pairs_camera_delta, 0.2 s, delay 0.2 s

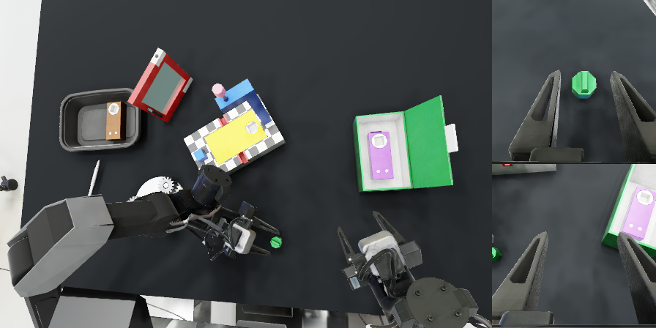R 183 99 519, -20 -66 72, 89 -43 -15, 55. L 49 160 670, 88 40 27, -41 91 -1, 39. Camera 730, -22 -11 -97

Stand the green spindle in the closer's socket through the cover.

R: position x=+0 y=+0 z=+0 rotation rx=+0.0 ry=+0.1 rz=+0.0 grip=+1 | L: position x=+4 y=+2 z=+7 rotation rx=-0.1 ry=+0.0 rz=+0.4 grip=-1
